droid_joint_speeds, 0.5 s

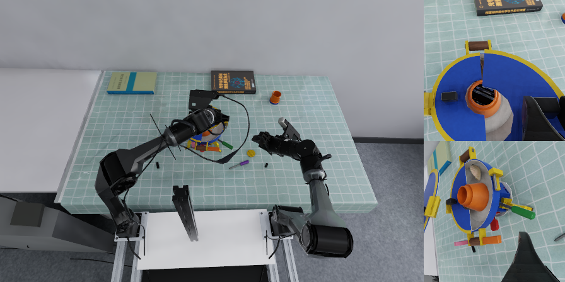R joints -8 58 -40 49 50 -4, 256 -205 230, 56 51 -65, -19 -69 -70, 39. L joints -60 100 -99 33 61 -55, 340 -26 290, 67 -20 -71, -21 -97 8, 24. Camera -194 -8 968, 52 -2 -85, -1 -100 2

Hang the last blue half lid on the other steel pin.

[0.01, 0.00, 0.00, -0.01, -0.01, 0.02, 0.59, -0.19, 0.30, 0.16, 0.59, 0.10, -0.43, 1.00]
